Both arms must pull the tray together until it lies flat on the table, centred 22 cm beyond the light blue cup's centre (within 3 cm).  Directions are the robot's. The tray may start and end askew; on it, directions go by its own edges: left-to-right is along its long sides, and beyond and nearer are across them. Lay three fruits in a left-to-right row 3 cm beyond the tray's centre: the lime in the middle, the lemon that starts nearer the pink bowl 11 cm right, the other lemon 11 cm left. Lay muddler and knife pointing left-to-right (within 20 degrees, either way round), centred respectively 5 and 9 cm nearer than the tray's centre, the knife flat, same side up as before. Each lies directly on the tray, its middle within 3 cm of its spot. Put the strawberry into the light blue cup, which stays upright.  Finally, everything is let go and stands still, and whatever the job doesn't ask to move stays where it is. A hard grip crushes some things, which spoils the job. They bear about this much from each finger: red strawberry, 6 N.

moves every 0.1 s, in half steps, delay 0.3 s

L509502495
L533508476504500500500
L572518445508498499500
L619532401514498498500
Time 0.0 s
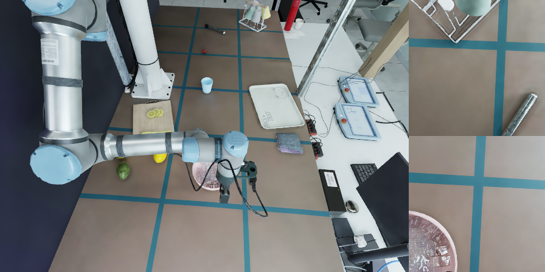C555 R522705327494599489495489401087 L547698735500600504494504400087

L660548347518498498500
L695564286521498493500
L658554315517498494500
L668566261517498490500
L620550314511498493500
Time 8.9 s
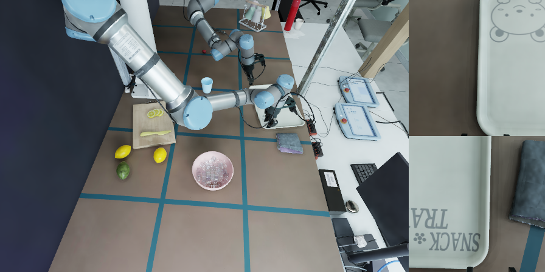C555 R596737438500600500511500401044 L583737529527596503511500401043

R519514504 L522510501
R517514504 L520508502
R519514504 L522508501
R519516506 L524510501
R517514504 L520508502
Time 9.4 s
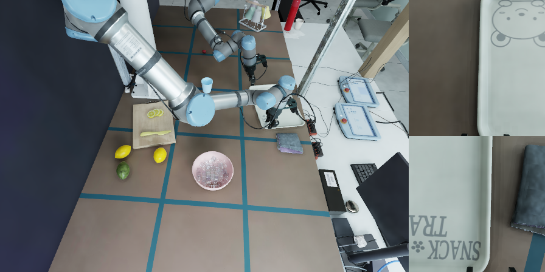C555 R599739439500600500511500401044 L587739530527596503511500401043

R517514504 L522510501
R517516504 L522510501
R515514504 L520508500
R515516504 L520510500
R515518504 L520514502
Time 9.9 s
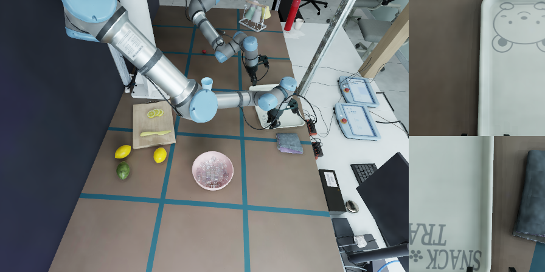C555 R601741439500600500511500401044 L590741530527596503511500401043

R512516502 L518512500
R510520503 L516516500
R510522503 L514518500
R508520501 L512516499
R506522501 L508520499
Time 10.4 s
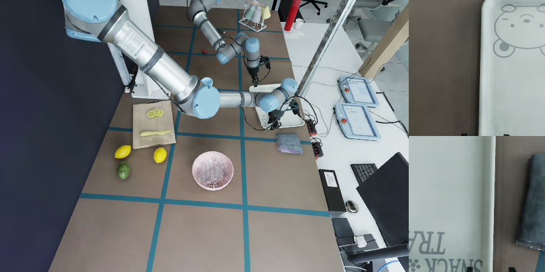C555 R603744440500600500511500401044 L593743531527596503511500401043

R504522501 L506520497
R502520500 L504520498
R502518500 L501516496
R500514500 L500514496
R500512500 L497512494
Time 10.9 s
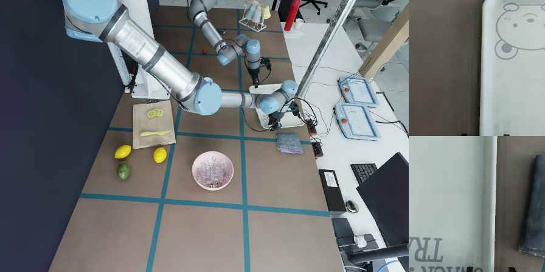C555 R604747440500600500511500401044 L594746531527596503511500401043

R500510500 L497512494
R500510500 L497510494
R502510500 L497510494
R502510502 L497510494
R502510502 L497510494
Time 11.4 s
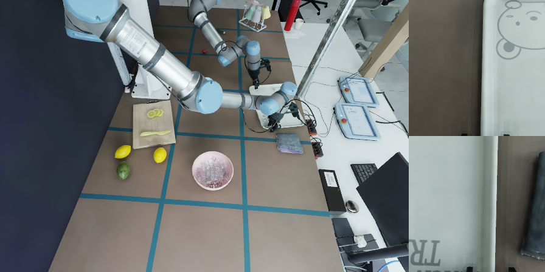C555 R604749440500600500511500401044 L595748532527596503511500401043

R500510502 L497510494
R500510500 L495510495
R500512500 L495510495
R500500500 L500500500
R500500500 L500500500
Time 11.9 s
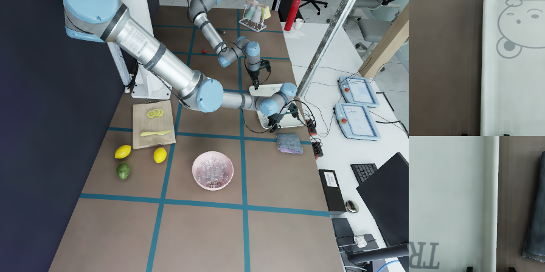C555 R605750440500600500511500401044 L595750531527596503511500401043

hold
hold
hold
hold
hold
R500496498 L500496500
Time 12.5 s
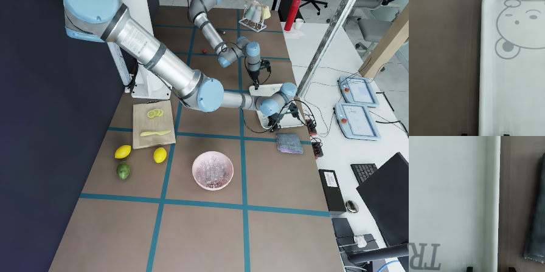C555 R605750441500600500511500401044 L595750531527596503511500401043

R500492498 L500490500
R500492498500500500460 L500490500500500500460
R500494498500500500460 L500490500500500500460
R500496496500500500460 L500494502500500500460
R501496496
R501498494500500500469 L500498502500500500466
R501498494500500500483 L500500502500500500481
